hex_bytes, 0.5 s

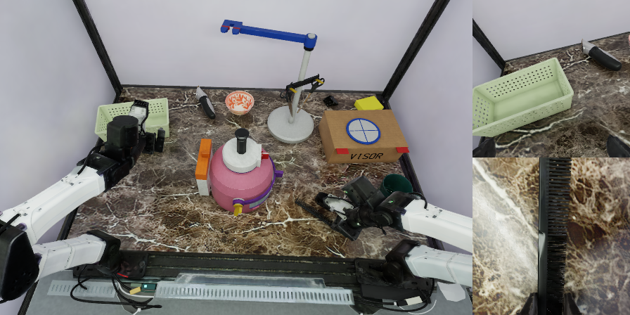R 314 848 326, -26 95 19, 62 2 78, 21. L -275 661 557, -1 43 90, 97 21 -9, 91. Camera 863, 0 83 56, 100 0 0

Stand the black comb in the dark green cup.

8817F562D8207CD807E59800800800800800800000
